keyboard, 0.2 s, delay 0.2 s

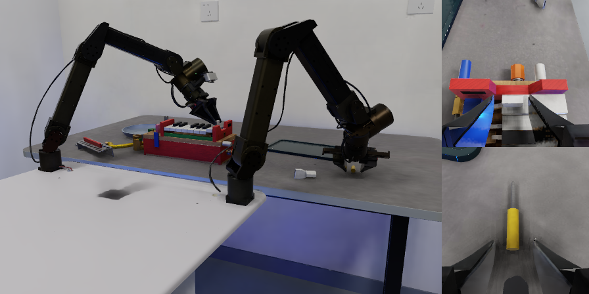R 375 355 1074, 20 77 61, 95 1 -32, 37. L -21 245 1247, 62 71 -34, -43 -6 -90, 34. Camera 371, 0 26 97, 100 1 0

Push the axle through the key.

L> x1
